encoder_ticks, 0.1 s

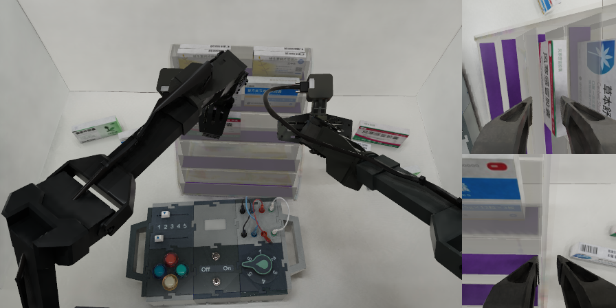R joints 23 10 24 -50 23 65, 470 -152 205, 68 -1 -73, 1 -100 2, 16. L joints -35 26 -21 20 80 -122, 455 68 260, 26 23 -94, 96 -13 23, 26. Camera 14 7 862, 49 2 -87, 3 -100 0
2311,2160,2323,1473,2315,2783,16,1651,2338,1809,2276,2963,659,26

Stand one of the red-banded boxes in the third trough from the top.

2329,2095,2341,1518,2348,2753,49,1649,2306,1857,2282,2930,759,25
